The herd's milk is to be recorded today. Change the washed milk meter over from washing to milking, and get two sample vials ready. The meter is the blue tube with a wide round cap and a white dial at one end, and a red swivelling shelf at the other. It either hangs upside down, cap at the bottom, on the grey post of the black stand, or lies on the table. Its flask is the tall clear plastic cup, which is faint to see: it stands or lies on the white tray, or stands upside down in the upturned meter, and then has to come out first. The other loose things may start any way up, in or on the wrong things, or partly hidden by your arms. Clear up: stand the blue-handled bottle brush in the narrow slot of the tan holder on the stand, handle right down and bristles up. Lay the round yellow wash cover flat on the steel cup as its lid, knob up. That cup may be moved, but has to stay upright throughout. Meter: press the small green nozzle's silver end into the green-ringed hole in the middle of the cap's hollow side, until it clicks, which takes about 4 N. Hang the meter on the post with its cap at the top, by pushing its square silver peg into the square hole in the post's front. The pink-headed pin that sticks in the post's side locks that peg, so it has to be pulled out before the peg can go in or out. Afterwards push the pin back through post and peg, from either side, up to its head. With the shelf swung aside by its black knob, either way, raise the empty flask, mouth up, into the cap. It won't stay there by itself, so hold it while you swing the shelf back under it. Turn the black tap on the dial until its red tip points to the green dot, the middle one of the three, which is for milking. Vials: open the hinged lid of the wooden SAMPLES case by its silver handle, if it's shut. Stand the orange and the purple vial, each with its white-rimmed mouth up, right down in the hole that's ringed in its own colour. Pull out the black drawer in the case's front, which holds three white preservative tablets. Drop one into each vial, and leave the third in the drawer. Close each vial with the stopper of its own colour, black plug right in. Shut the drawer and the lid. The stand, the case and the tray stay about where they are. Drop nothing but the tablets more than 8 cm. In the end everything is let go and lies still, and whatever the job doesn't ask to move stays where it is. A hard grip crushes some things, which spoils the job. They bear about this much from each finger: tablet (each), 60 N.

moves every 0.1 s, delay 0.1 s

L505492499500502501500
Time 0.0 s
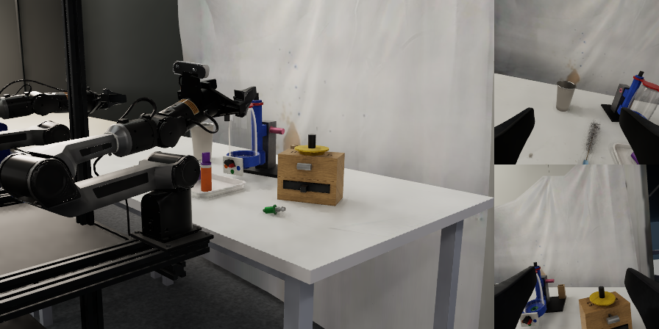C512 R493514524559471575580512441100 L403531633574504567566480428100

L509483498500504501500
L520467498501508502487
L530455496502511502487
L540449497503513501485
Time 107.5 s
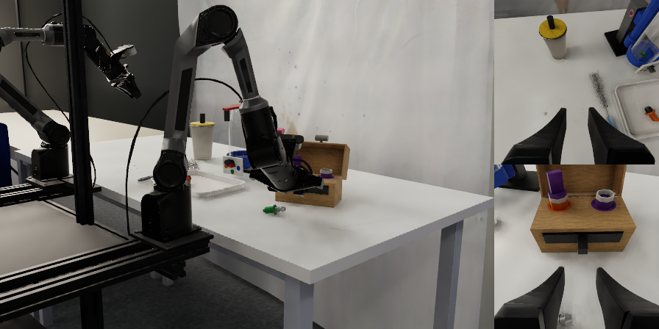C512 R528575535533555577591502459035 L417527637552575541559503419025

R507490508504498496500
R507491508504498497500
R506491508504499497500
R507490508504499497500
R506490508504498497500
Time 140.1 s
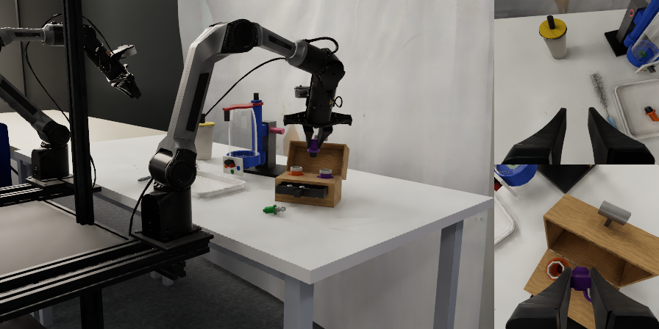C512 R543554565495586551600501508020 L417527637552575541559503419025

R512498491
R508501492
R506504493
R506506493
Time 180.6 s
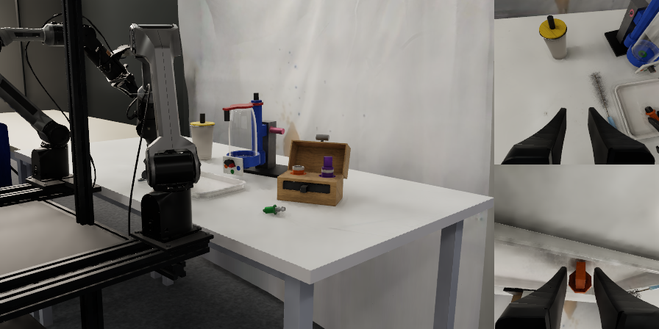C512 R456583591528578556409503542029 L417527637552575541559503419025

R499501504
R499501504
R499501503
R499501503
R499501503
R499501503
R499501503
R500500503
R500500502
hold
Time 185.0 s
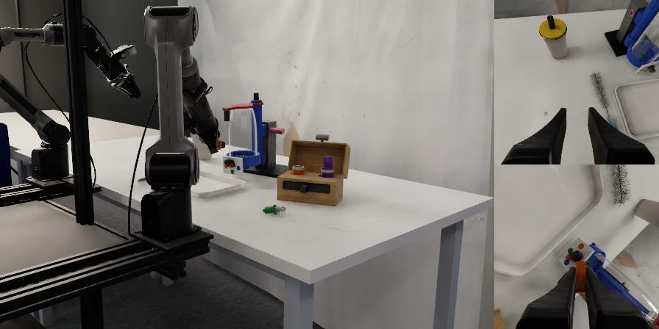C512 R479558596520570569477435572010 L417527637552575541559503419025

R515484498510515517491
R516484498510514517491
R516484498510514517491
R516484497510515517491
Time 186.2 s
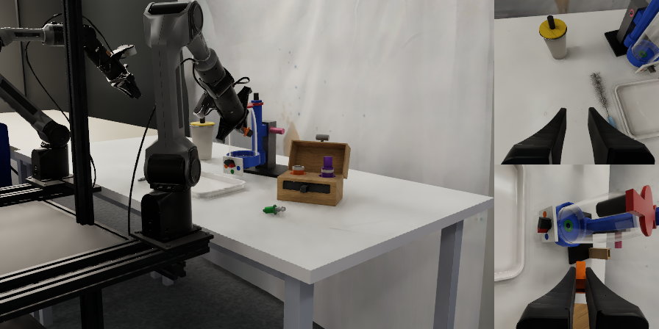C512 R498547593526559576547423543010 L417527637552575541559503419025

R519488493511516517491
R519489493512516517491
R520490492512516517491
R520490491512516517491
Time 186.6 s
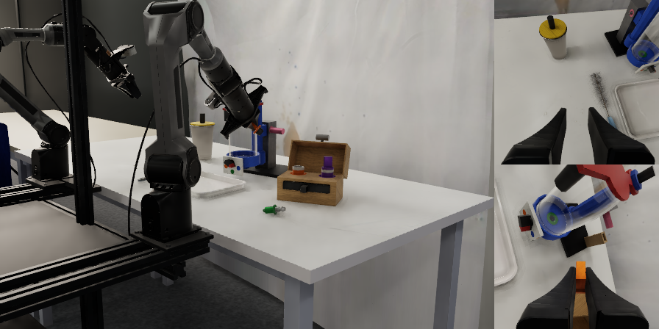C512 R505545590531556577566429525010 L417527637552575541559503419025

R520491491512516517491
R519491491512515517491
R519492490512515516491
R518494489512515516491
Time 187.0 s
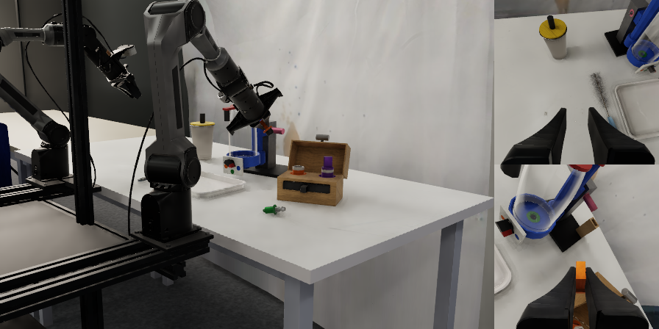C512 R513544587536554576580440504010 L417527637552575541559503419025

R518495489512515516491
R518496488513515516491
R518497488513515516491
R517500488512515516491
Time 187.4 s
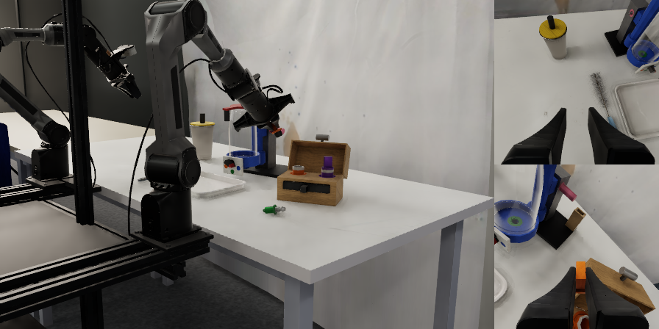C512 R519544583540552575588455484010 L417527637552575541559503419025

R516501487512516516491
R516504487512516517491
R516506486511516517491
R515508486511516517491
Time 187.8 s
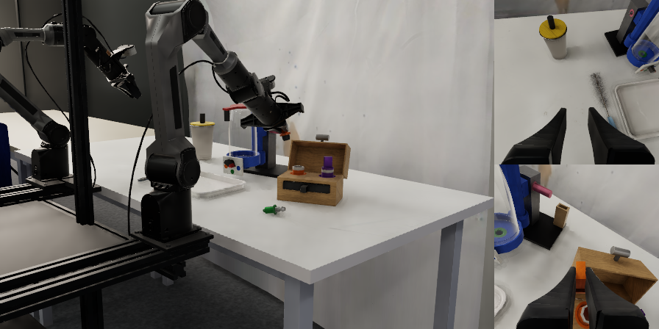C512 R525545578545551573589473463010 L417527637552575541559503419025

R514511485511515516491
R512513486510513514491
R510513488508511512491
R507511492507509509491
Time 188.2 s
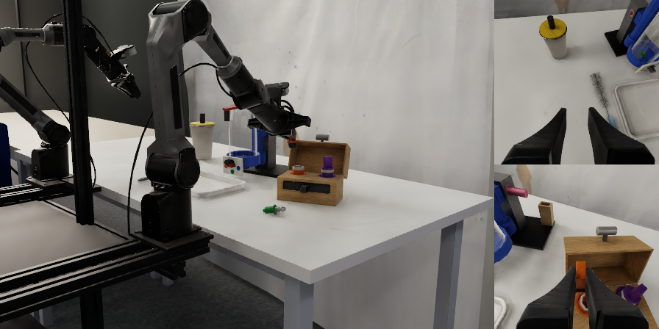C512 R529549573549552570585491448010 L417527637552575541559503419025

R505510495505506505491
R504508496504503503491
R504507497502502501491
R503506498
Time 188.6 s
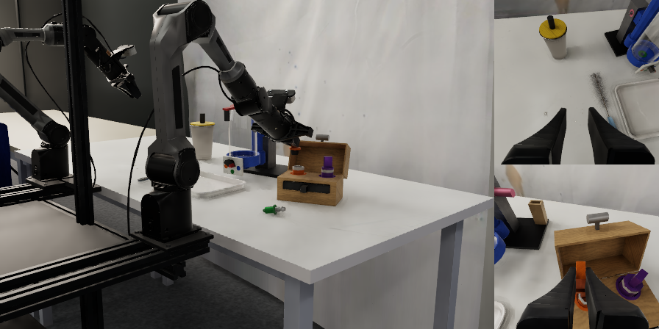C512 R531553571550553569581499442010 L417527637552575541559503419025

R502507498
R503507498
R503505498
R502502499
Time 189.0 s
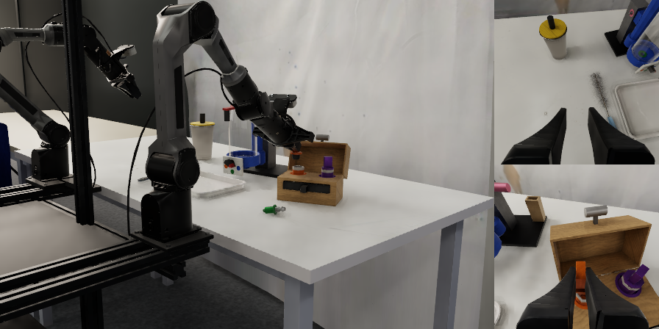C512 R532556571550553568581500441010 L417527637552575541559503419025

hold
hold
hold
hold
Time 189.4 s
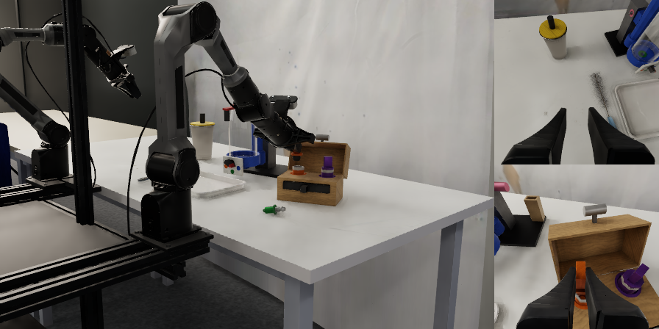C512 R532556571550553569581500441010 L417527637552575541559503419025

hold
hold
R500501499
R500502499501500500491
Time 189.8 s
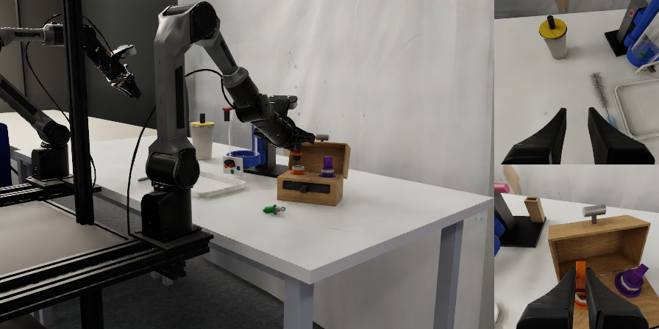C512 R532556570550552569581500441010 L417527637552575541559503419025

R501503498
R502504498
R502505498
R501507498501500499491
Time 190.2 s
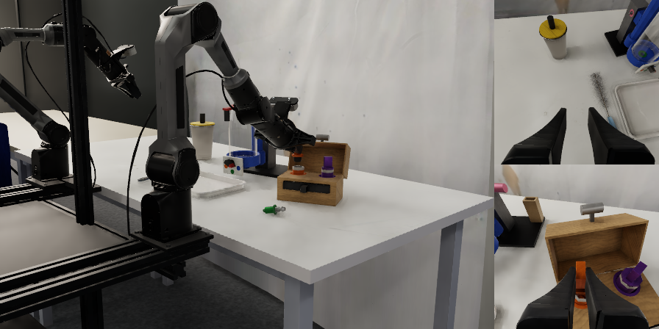C512 R533557570551551569580501441010 L417527637552575541559503419025

R500507498
R500507499
R500504500
hold
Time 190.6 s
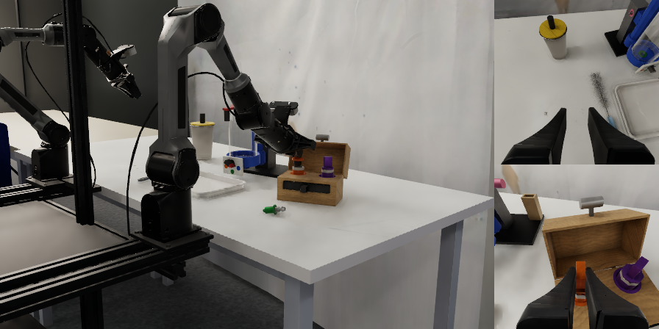C512 R533560569551550570581500441010 L417527637552575541559503419025

hold
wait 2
R500502501
R500503500
R500506500
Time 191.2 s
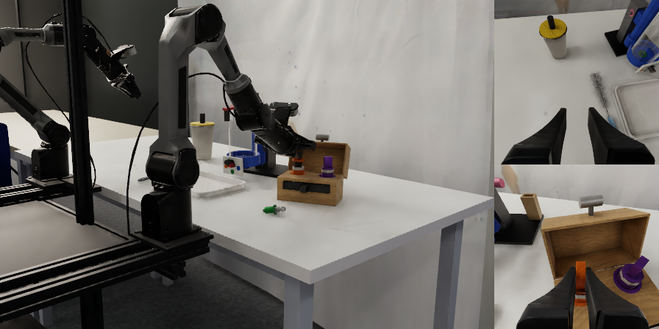C512 R533560569551550570581500441010 L417527637552575541559503419025

R500507500
R500505500
R500505500
R500507500
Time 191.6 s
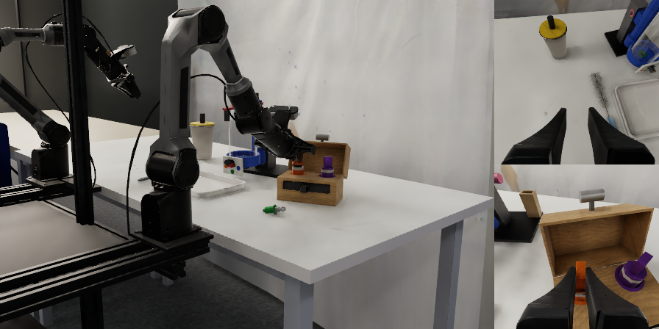C512 R533562569551550570581500441010 L417527637552575541559503419025

R500506500
R500503500
hold
hold
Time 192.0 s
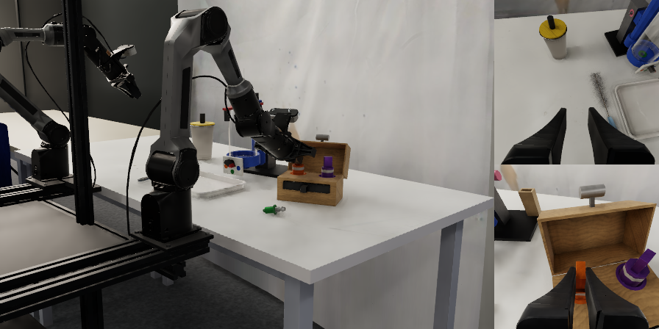C512 R533564569551550570581500441010 L417527637552575541559503419025

hold
R500501500500500501514
R500501500500500501513
R500500500500500501509
hold
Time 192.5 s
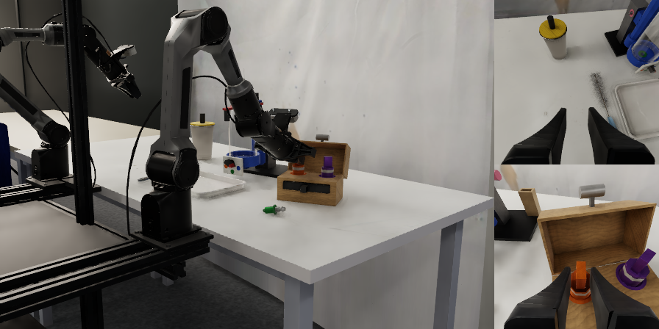C512 R533564569551550570581500441021 L417527637552575541559503419025

hold
hold
R497498496
R494495492
R489490486
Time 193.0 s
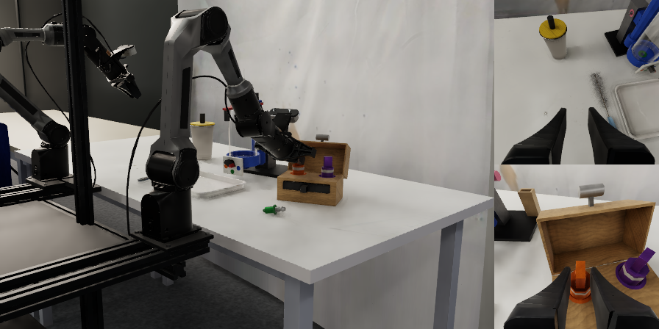C512 R533564569551550570580501440021 L417527637552575541559503419025

R485486481498500500500
R487483481494500499500
R490482482490501498500
R503484485485503499512
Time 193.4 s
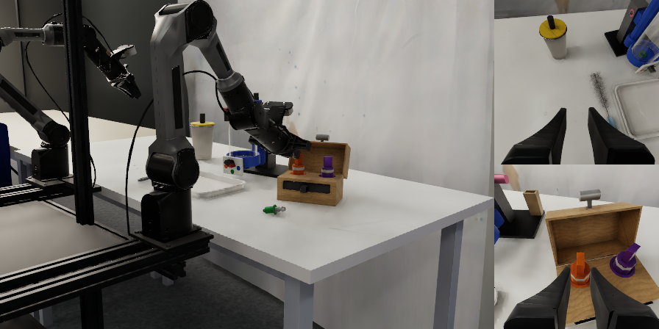C512 R529559563552552568580499440021 L417527637552575541559503419025

R515485488481505501512
R527486492481505505516
R533487494481505508511
R530486505485499512515
